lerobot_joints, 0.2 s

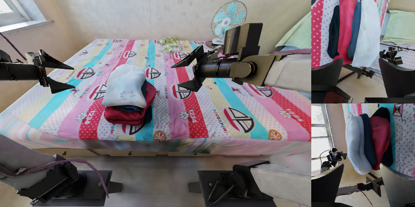R joints 11 74 54 -8 -30 63, 342 -94 245, 64 64 -41, -14 -43 -89, 87. L joints 40 102 87 -64 65 -4, 346 366 231, 64 -64 -42, 19 -40 90, 87. Camera -10 0 468, 66 0 -75, 0 -100 0
{"right_j1.pos": 11.2, "right_j2.pos": 74.5, "right_j3.pos": 54.2, "right_j4.pos": -8.4, "right_j5.pos": -30.3, "right_j6.pos": 63.0, "right_grip.pos": 99, "left_j1.pos": 39.7, "left_j2.pos": 102.3, "left_j3.pos": 86.8, "left_j4.pos": -63.5, "left_j5.pos": 64.7, "left_j6.pos": -4.0, "left_grip.pos": 100}

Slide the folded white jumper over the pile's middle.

{"right_j1.pos": 10.4, "right_j2.pos": 72.6, "right_j3.pos": 52.0, "right_j4.pos": -8.1, "right_j5.pos": -29.1, "right_j6.pos": 64.0, "right_grip.pos": 100, "left_j1.pos": 41.2, "left_j2.pos": 100.8, "left_j3.pos": 86.8, "left_j4.pos": -64.2, "left_j5.pos": 65.0, "left_j6.pos": -2.9, "left_grip.pos": 100}
